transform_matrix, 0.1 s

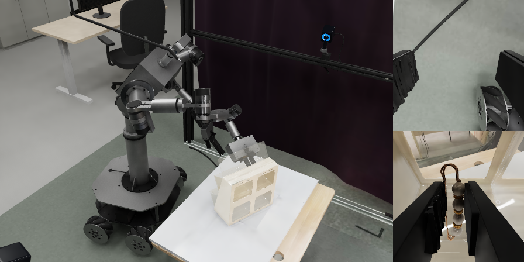R 817 -342 190, 63 -55 -55, -65 -76 0, 16. L 392 444 -294, 21 -1 -98, -2 -100 0, 72. Base. Camera 953 -1693 1326, -25 79 -56, 95 30 0
right matrix: 0.421 -0.653 0.630 0.817 -0.358 -0.757 -0.546 -0.342 0.833 0.004 -0.553 0.190; gripper: 0.016
left matrix: 0.977 -0.020 0.214 0.392 -0.019 -1.000 -0.007 0.444 0.214 0.002 -0.977 -0.294; gripper: 0.072
base: 0.000 0.000 0.000

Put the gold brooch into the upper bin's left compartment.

right matrix: 0.432 -0.652 0.623 0.818 -0.363 -0.758 -0.542 -0.344 0.826 0.008 -0.564 0.188; gripper: 0.011
left matrix: 0.977 -0.019 0.214 0.392 -0.018 -1.000 -0.005 0.444 0.214 0.001 -0.977 -0.294
